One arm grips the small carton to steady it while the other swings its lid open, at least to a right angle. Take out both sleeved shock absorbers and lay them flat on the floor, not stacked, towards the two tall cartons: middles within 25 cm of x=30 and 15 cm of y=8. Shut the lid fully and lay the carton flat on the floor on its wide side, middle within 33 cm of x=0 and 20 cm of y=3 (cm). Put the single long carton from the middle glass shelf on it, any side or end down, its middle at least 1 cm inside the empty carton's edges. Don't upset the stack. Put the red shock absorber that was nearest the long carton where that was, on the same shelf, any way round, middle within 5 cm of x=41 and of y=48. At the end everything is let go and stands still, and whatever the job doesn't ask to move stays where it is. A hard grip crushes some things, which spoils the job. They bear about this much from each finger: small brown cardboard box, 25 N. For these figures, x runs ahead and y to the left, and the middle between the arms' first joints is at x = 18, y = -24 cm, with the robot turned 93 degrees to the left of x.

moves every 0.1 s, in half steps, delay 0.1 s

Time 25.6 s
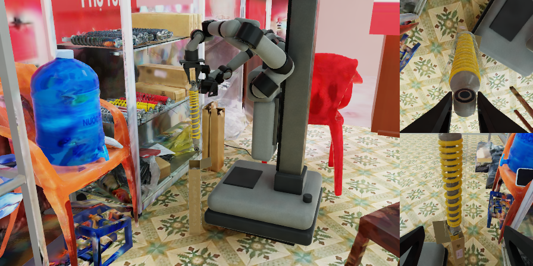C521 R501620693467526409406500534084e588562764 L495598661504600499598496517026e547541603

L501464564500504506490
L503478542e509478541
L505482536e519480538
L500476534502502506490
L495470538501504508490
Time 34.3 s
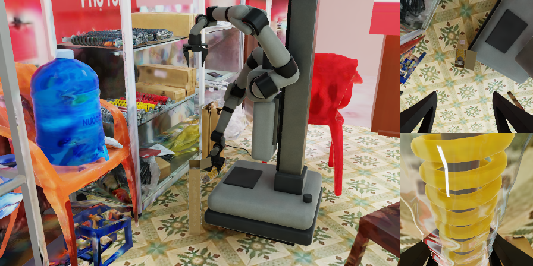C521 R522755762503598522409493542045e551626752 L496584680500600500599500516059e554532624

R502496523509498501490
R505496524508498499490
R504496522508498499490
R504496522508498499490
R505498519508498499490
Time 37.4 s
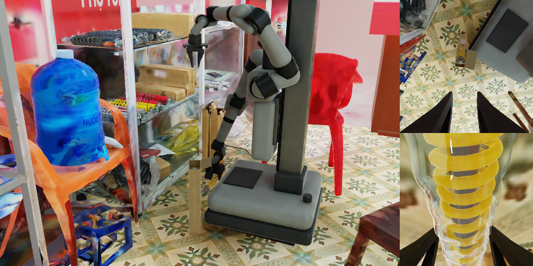C521 R522766766503596528409491540053e550638742 L496584680500600499599500516025e556531625

R502502493
R501502497
R500502496
R500502496
hold
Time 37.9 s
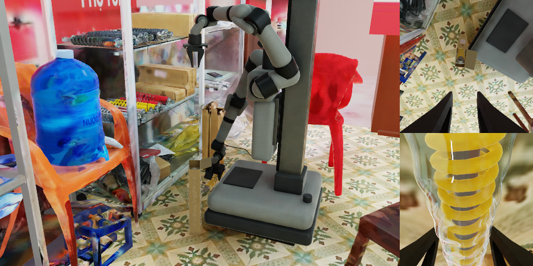C521 R522767765503596527409492540053e550638741 L496584680500600499599500516025e555531625

hold
L497504499e496500500
L487516494499502498500e485504495
L473534487e468508489
L462554478497502497500e450512481
L455572472498502494500e437520475
L449586468499504496500e429526472
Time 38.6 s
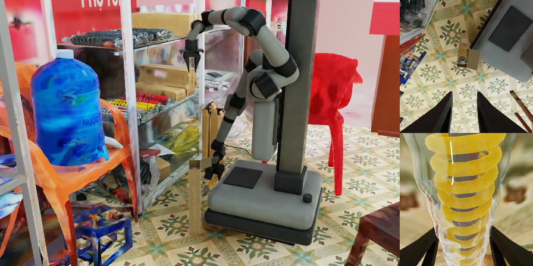C521 R522767765503596527409492540053e550638741 L491592678502600498599498515025e549533623

L445602463499504496500e422536465
L449616462e417546463
L457628461499502496500e418556459
L466636457500504496500e423564455
L475640456e428572453
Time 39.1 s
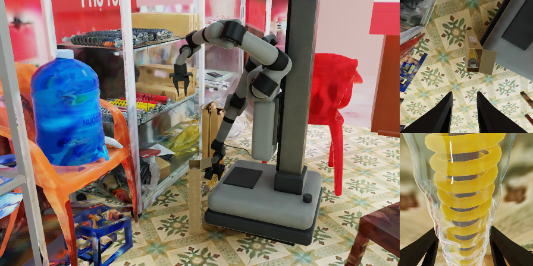C521 R522767765503596527409492540053e550638741 L480618669504600497599496511025e532543614

L485642454e438578449
L497642454501500497500e446582450
L510638453504498499500e459584449
L519632454e470582449
L526622456501496502500e480578454
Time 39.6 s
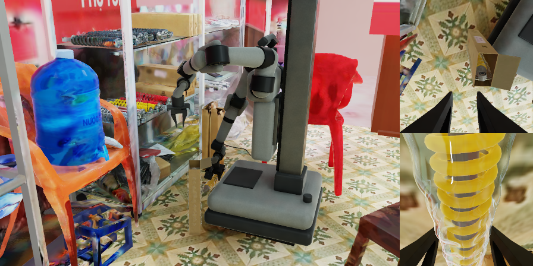C521 R522767765503596527409492540053e550638741 L480652660505600499599495510025e518562603

L531610458501494504500e488574457
L536598460501494504500e497566458
L536584460e503558463
L535570463499496503500e506550470
L532556471500496504500e507540474
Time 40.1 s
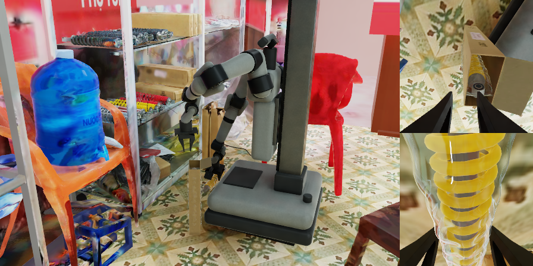C521 R522767765503596527409492540053e550638741 L488676651503600501599497513025e516578593

L527544475498496505500e507532480
L516532481e505524485
L508518486e505514492
L499506492e502504495
L495500498
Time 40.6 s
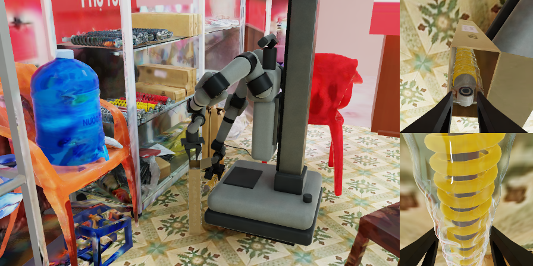C521 R522767765503596527409492540053e550638741 L494684646503600500599497515025e517584589

L493500498
L494500500
L494498500
L493498498
L495500498
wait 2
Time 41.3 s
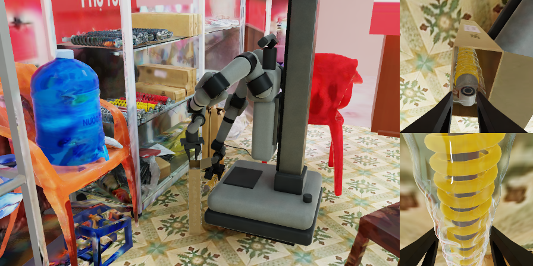C521 R522767765503596527409492540053e550638741 L494684646501600500599499515025e517584589

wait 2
L504500499500506500500
L507502497500512500500
L516504496501516497500
L516502496501518497500
L508498499499512498500
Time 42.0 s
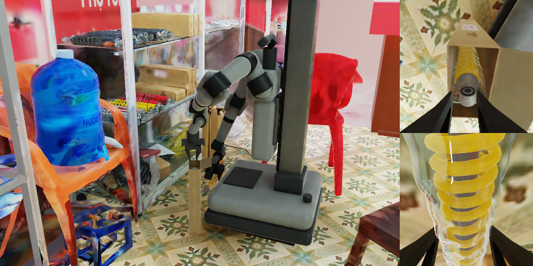C521 R522767765503596527409492540053e550638741 L494685646500600500600500507025e518584589

L504502500
L504508500
L506512498
L504512499e495496508
L504516499e494496511
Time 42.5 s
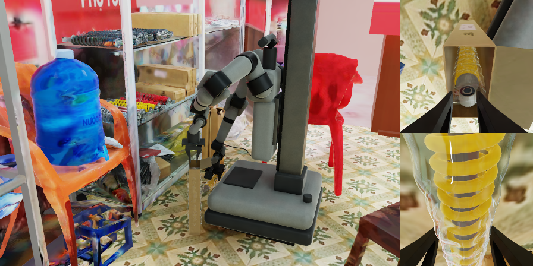C521 R522767765503596527409492540053e550638741 L495686646500600500600500503025e519583589

L501508502
L496504506
L501510502
L502512499
L503512501
